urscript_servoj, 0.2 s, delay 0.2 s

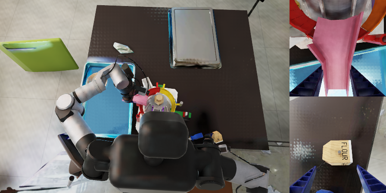R joints 11 -67 66 -134 41 91 76, 164 -389 62, 58 -53 -62, -81 -32 -49, 79. L joints -69 57 -52 -101 89 84 134, 370 115 205, -6 -27 -96, -98 21 0, 48. Camera -47 22 1341, 35 2 -94, 4 -100 -1
servoj([0.1833, -1.1776, 1.1486, -2.3418, 0.7162, 1.5802, 1.3265]) # right
rq_move(60) # right
servoj([-1.2127, 1.0018, -0.9129, -1.7670, 1.5593, 1.4740, 2.3351]) # left
rq_move(137) # left

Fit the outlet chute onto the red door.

rq_move(56) # right
servoj([-1.1941, 0.9923, -0.9249, -1.7580, 1.5390, 1.4528, 2.3456]) # left
rq_move(244) # left
